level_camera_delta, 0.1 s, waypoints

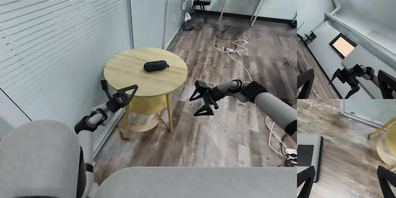R 211 515 449, -70 71 -2, -3 0 100, 90. L -57 416 468, 77 -41 49, 8 -69 -71, 89. Base. Camera 610, 0 72 70, 100 0 0

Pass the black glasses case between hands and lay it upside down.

R501501500500500500499 L499501500500500500500 B515498504
